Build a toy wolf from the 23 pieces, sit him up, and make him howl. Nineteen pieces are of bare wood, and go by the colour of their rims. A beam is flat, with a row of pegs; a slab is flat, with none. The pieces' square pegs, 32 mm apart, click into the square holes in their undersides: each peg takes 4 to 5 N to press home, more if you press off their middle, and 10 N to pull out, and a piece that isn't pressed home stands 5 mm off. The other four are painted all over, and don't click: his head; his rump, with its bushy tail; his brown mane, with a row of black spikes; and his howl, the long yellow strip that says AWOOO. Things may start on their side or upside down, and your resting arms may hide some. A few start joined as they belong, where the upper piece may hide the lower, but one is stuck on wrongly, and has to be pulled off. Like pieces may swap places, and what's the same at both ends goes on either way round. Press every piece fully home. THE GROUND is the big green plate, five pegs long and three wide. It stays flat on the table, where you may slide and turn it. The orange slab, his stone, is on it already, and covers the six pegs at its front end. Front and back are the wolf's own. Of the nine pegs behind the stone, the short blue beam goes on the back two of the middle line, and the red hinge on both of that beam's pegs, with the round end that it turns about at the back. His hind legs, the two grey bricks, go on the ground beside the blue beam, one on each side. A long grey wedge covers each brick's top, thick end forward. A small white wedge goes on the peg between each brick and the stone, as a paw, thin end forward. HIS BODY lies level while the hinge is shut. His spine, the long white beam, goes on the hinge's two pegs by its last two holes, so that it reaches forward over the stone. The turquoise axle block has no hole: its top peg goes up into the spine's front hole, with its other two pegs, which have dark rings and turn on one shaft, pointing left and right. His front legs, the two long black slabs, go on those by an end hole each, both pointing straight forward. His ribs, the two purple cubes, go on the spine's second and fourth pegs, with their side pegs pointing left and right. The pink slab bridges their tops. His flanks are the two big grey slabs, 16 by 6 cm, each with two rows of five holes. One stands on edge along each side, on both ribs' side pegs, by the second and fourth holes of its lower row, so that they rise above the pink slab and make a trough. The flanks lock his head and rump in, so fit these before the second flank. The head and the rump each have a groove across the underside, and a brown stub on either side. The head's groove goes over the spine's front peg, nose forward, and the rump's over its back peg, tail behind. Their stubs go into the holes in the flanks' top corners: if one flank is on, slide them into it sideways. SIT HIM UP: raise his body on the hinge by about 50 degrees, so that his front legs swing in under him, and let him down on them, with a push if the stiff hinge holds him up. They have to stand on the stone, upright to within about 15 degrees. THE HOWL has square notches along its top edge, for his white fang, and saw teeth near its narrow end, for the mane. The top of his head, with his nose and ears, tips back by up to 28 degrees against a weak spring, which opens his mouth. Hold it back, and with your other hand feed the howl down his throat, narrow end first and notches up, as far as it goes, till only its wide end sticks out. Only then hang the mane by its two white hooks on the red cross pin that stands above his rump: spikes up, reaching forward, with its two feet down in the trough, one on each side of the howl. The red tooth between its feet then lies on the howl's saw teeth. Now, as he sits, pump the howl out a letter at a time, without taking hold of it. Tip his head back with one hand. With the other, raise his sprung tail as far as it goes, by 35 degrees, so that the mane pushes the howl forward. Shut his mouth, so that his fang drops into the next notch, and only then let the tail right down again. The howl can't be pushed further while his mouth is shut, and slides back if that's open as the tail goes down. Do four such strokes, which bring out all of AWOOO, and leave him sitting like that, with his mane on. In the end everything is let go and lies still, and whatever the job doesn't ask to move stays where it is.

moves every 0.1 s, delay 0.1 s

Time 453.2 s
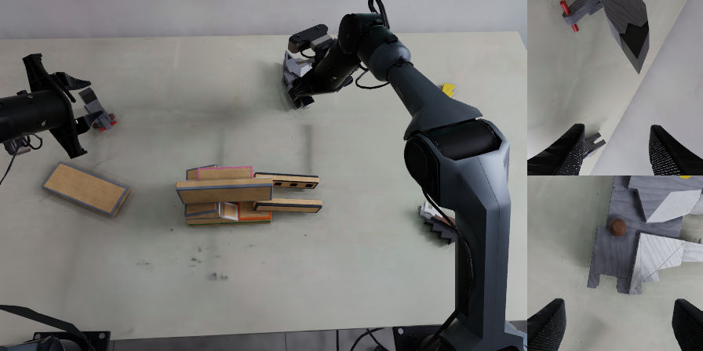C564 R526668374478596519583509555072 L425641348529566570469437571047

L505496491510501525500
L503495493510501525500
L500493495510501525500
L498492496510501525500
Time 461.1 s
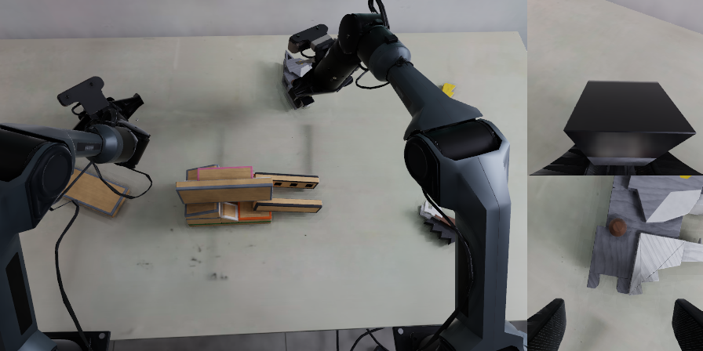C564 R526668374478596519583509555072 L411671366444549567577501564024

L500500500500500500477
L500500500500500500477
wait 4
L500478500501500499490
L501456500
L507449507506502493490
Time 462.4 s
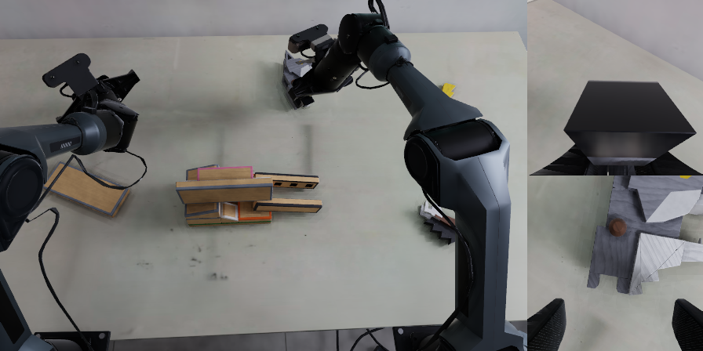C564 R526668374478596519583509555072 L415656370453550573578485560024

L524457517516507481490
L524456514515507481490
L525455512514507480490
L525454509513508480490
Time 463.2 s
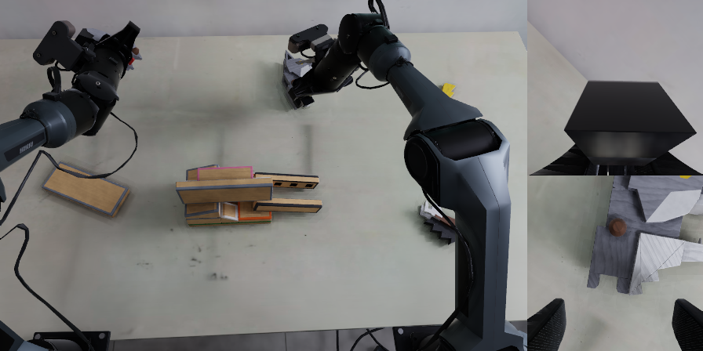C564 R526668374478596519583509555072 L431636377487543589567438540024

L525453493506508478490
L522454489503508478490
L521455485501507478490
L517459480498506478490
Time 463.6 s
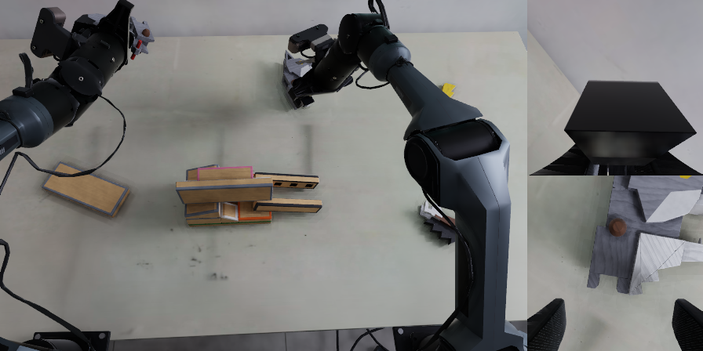C564 R526668374478596519583509555072 L439625375505542591552421533024

L515463476495504478490
L510469473492501479490
L506475470489499480490
L500482468487496483490
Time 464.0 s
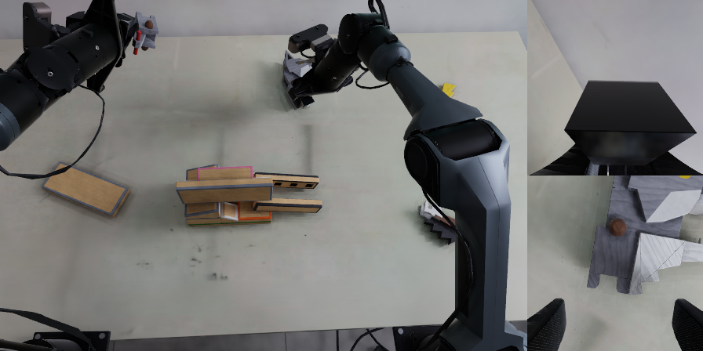C564 R526668374478596519583509555072 L444617367519546586533414539024

L496487468485494485490
L494492469485492487490
L492496470485491488490
L492501471484490490490
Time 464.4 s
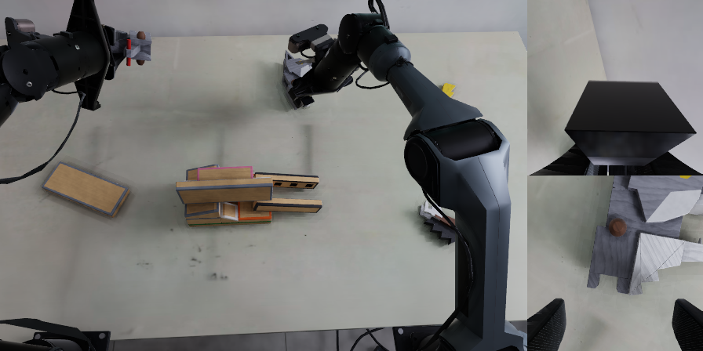C564 R526668374478596519583509555072 L443617357522560577515420558024

L492504471484490491490
L495508471483491491490
L496511472483492492490
L502515472482494492490
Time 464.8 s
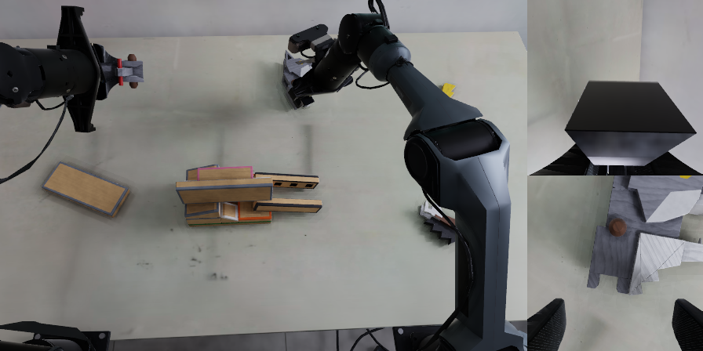C564 R526668374478596519583509555072 L440622347520574564501434575024

L506518473482495491490
L512520474481498491490
L518524474481500490490
L524527474480503489490
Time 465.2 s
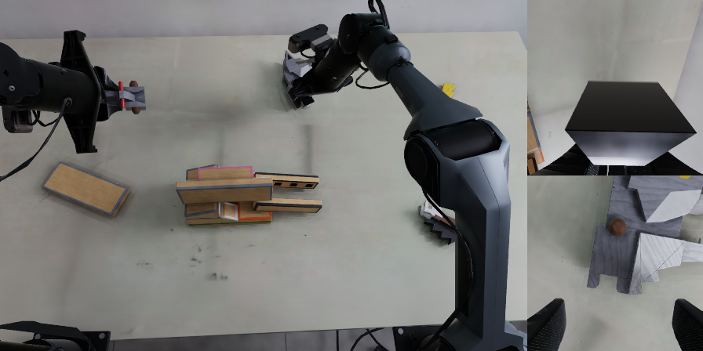C564 R526668374478596519583509555072 L442628338523584548492452587024

L528528473479504488490
L521519481486504491490
L521518480486504490490
L524518478485505489490
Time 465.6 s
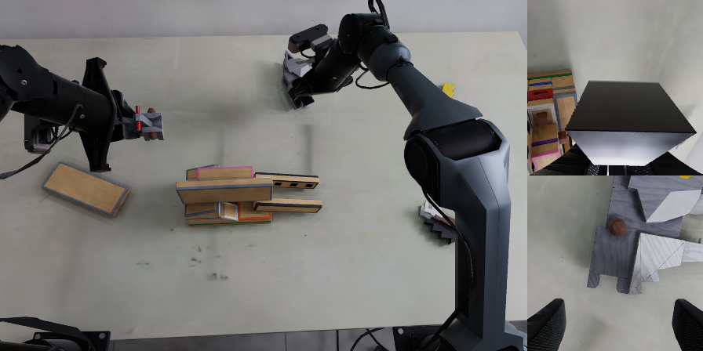C564 R526668374478596519583508555072 L448637330534589529490473596024

L528520473482506487490
L527518473482506488490
L522513478486505490490
L516513485491503493490
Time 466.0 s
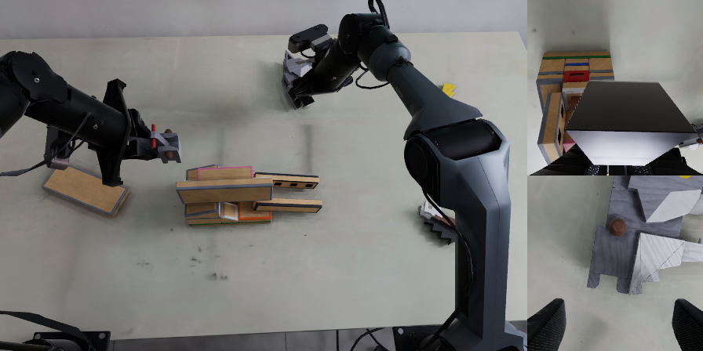C564 R526668374478596519583509555072 L454642324544589513492490599024

L512514489494502494490
L510514492496502495490
L508512495497502496490
L507510497498501497490
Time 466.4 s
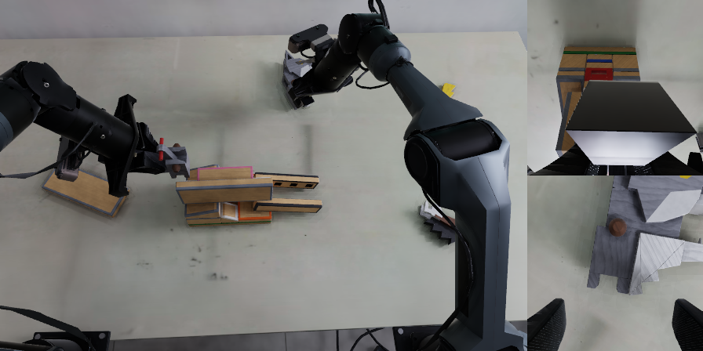C564 R526668374478596519583508555072 L457647320549587505494498600024

L506509498
L506508498
L506508498499500497490
L507507499499500497490
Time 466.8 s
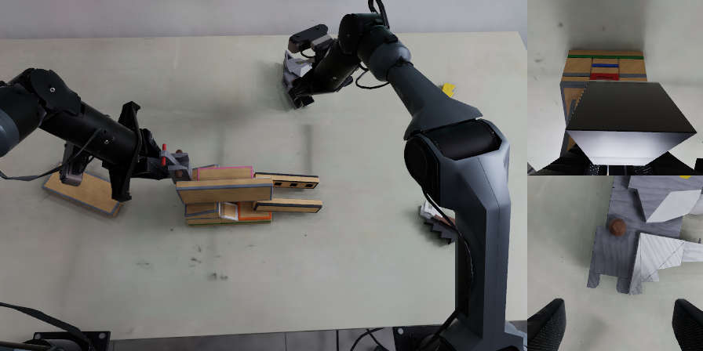C564 R526668374478596519583508555072 L457650319549587503495500600024

L506505499
L505502500
L505501500
L505500500
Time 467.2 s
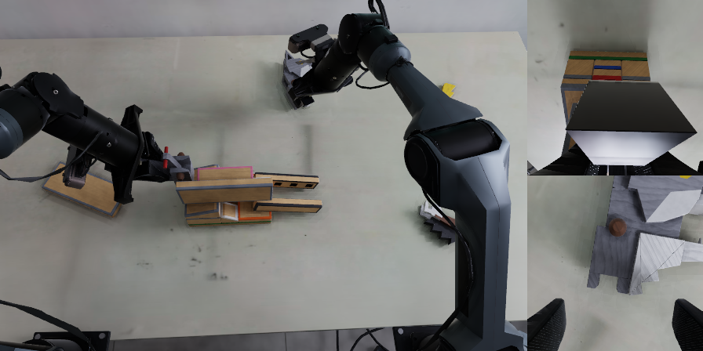C564 R526668374478596519583508555072 L458651319550586502495501600024

L505500500
L505500500
L505500500
L505500500
L504501499
L502501499
hold
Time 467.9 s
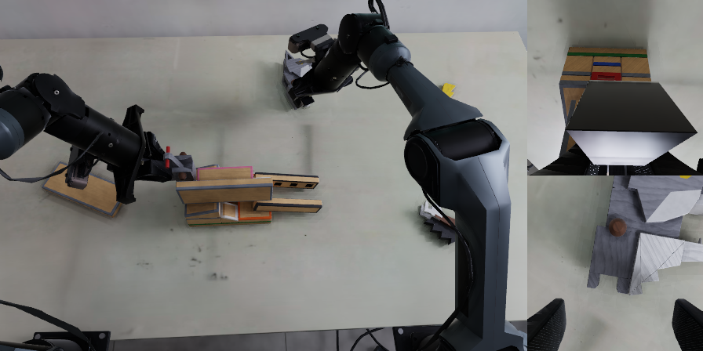C564 R526668374478596519583508555072 L459651319551586502494501600024

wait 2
L501500501
L501501503
L502502503
L502502504
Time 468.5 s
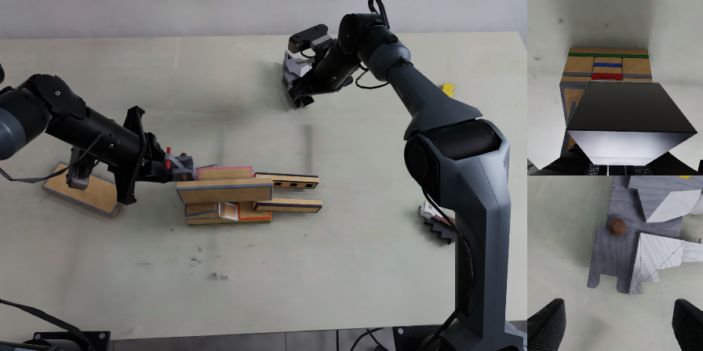C564 R526668374478596519583508555072 L459652319551586501494502600024

L503502504
L503502503
L503502503
L502503502
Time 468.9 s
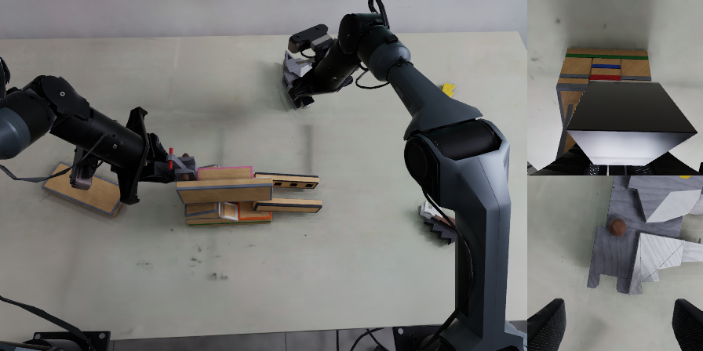C564 R526668374478596519583508555072 L460653319551586502494502600024

L502504501
L501504500
L501505499
L500505499
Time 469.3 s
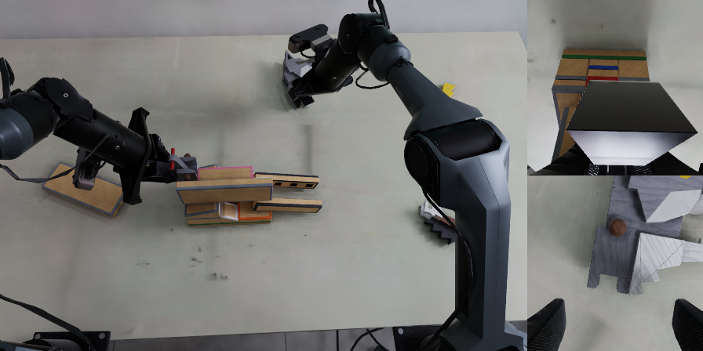C564 R526668374478596519583508555072 L460654320551586502494501600024

L500505499
L500505500
L500504500
L500503500
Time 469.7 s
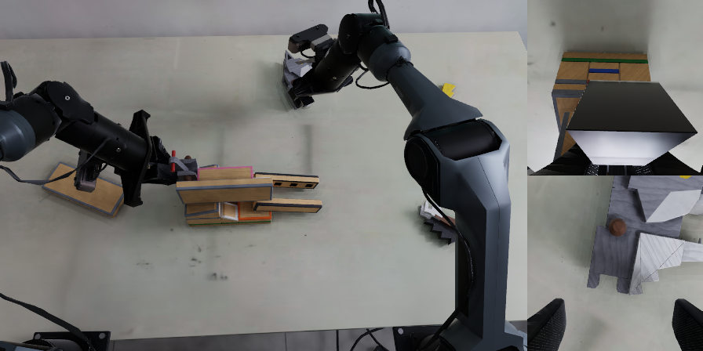C564 R526668374478596519583508555072 L460655319552586502495501600024

L500503500
L500503500
L500503500
L500503500
L500502500
L500502500
L500503498499500501490
L500503497
L500503495
L500503494
L500503492
L500503491
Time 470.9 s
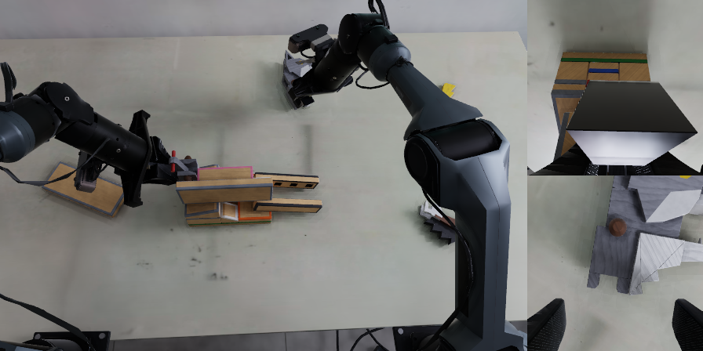C564 R526668374478596519583508555072 L460655319552586503494500600024

L500503490
L500503488
L501503487
L501503487498502501490
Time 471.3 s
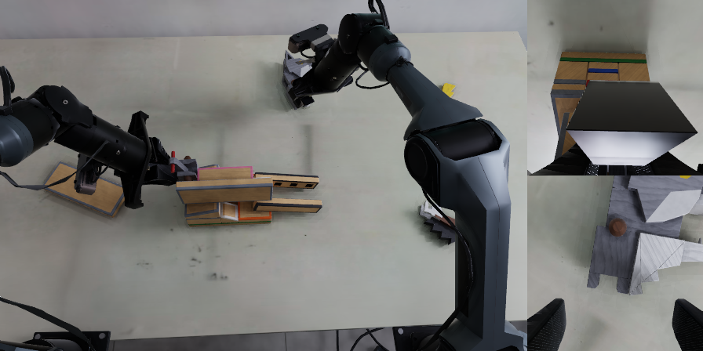C564 R526668374478596519583508555072 L460655319552585505493499600024

L501503487497502501490
L500503487497502501490
L501503487497503501490
L501503488497503501490
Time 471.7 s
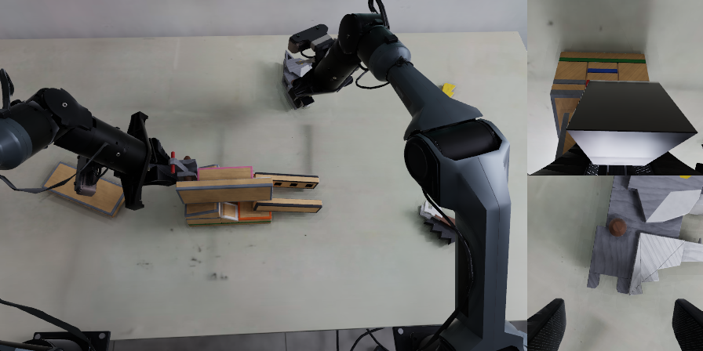C564 R526668374478596519583508555072 L460655319552585507492497600024

L501503488497503501490
L501503488497503501490
L501503488496503501490
L501503488496503501490
L501502491497503501490
L500501493497503501490
L500500493496503501490
L500500494496503501490
L500499495497503501490
L500499494497503501490
L500499493497503501490
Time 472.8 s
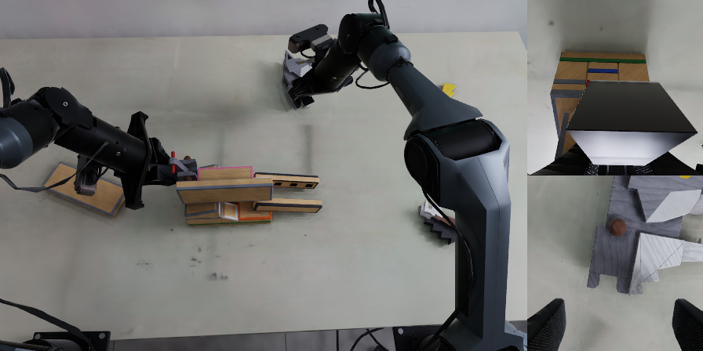C564 R526668374478596519583508555072 L460655319551586506492498600024

L500499491498503501490
L501499490498503501490
L501499489498503501490
L501500487497503501490
L501500487497503501490
L500500488497503501490
L500500488497503501490
L501500488497503501490
L501500488497503501490
L501500488497503501490
L501499488497503501490
L500500488497503501490
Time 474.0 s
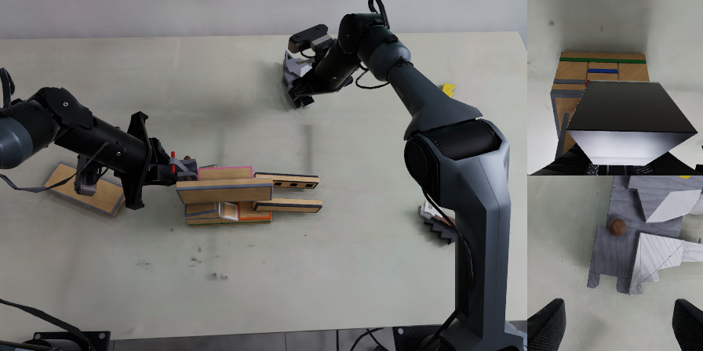C564 R526668374478596519583508555072 L460655319551586506491498600024

L500500489498503500490
L500500490498503500490
L500500491498503500490
L500499492498503500490
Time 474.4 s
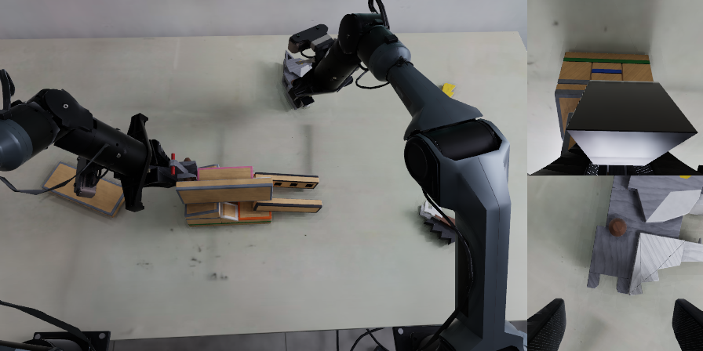C564 R526668374478596519583508555072 L460655318551586506491499600024

L500499492498503500490
L500500492498503501490
L500500492498503500490
L500499492498503500490
L500500492498503500490
L500500492498503500490
L500499492498503500490
L500499492498503500490
L500500492498503500490
L500500492498503500490
L500500492498503500490
L500500492498503500490
L500499492498503500490
L500500492498503501490
L500500494
L500499494
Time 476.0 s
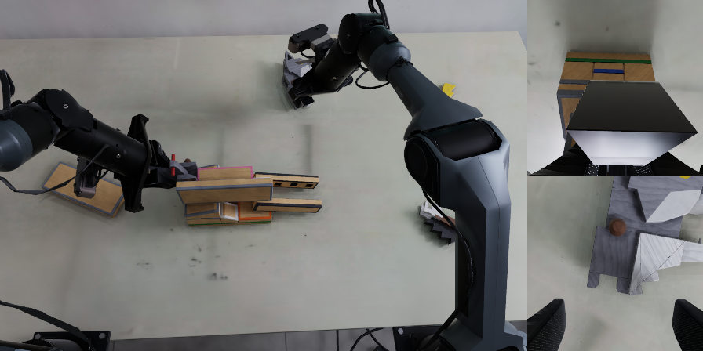C564 R526668374478596519583508555072 L460655318551586505492499600024

L500499494
L500498494
L501497493
L501497492
L501498491
L500498493
L500498496
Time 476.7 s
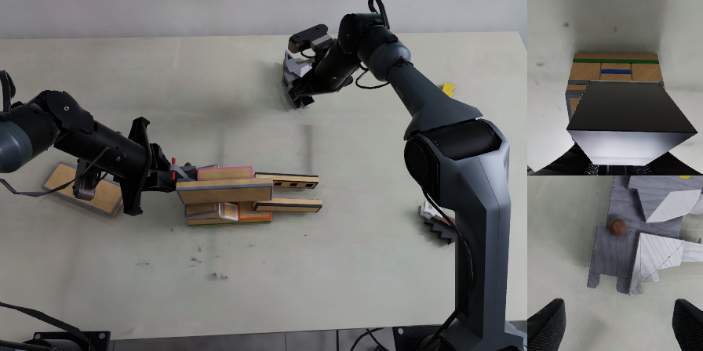C564 R526668374478596519583508555072 L461655316551586503494500600024

L500498496
L500498497
L500498497
L500498498
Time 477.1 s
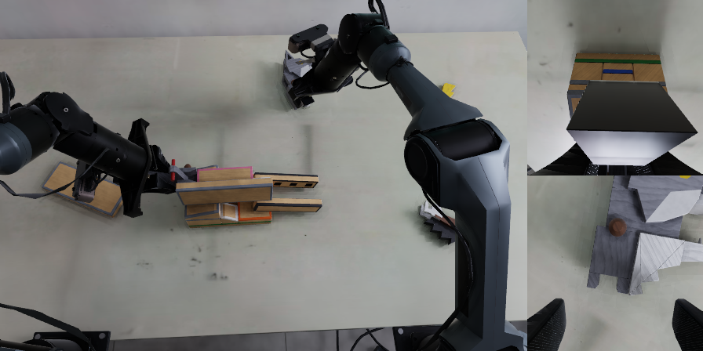C564 R526668374478596519583508555072 L460655315551586503494501600024

L500498498
L500498498
L500498498
L500498498
L500498499
L500498499
hold
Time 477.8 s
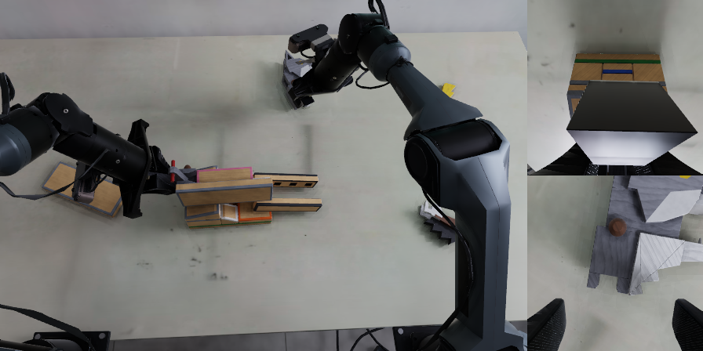C564 R526668374478596519583508555073 L460655315550586503494501600024

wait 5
R497509503 L500499500500500500514
R495516504501499499500 L500499500500500500510
R493521505 L500500500500500500507
R495518506 L498500504
R494517505 L498500505
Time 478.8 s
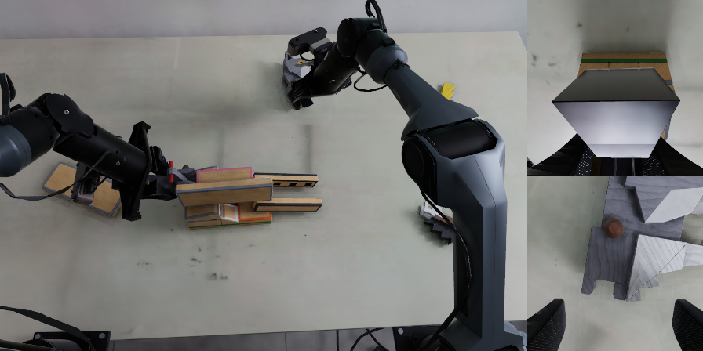C564 R526671374478596519584508554073 L461655313550586501496502600033

R493514504 L498500505
R493513505 L498500505
R493511506 L498500505
R493507505 L498500505
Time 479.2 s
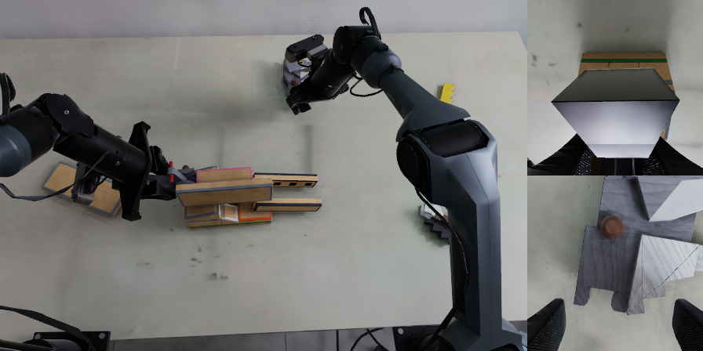C564 R526676375479596518584508554073 L461655313550586501496502600033

R493507505 L499500505
R493508505 L499500504
R493509506 L499500504
R494507505 L499500504
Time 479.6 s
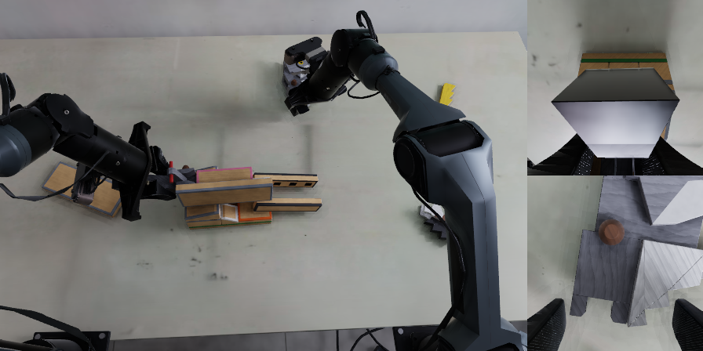C564 R525678375479596518584508554073 L461655313550586501496502600033

R494504504 L500500504
R495502503502499500460 L500500504
R495501503502499500460 L499500504
R495501503502499500460 L499500504
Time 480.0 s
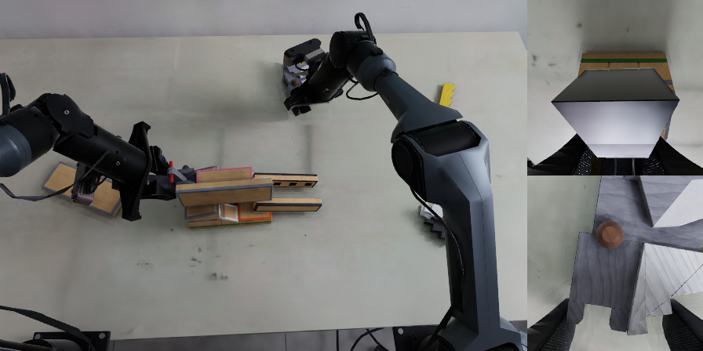C564 R525679376479596518584508554051 L461655313550586501496502600033

R495502503501499500460 L499500504
R495502503501500500460 L500500504
R496502503502500500460 L500500504
R496501502 L499500504
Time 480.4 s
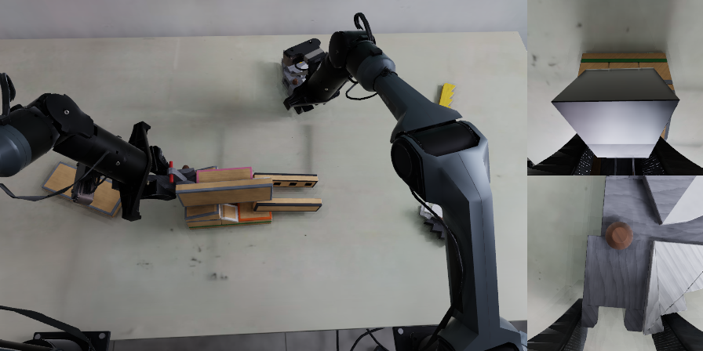C564 R525679376479596518584508554042 L461655313550586501496502600033

R496502502 L499500504
R496502502 L499500504
R496501502 L500500504
R496502502 L500500504
R496502502 L500500503
R496502502 L499500504
R496501502 L499500504
R496502502 L500500504
R496501502 L500500504
R496501502 L500500504
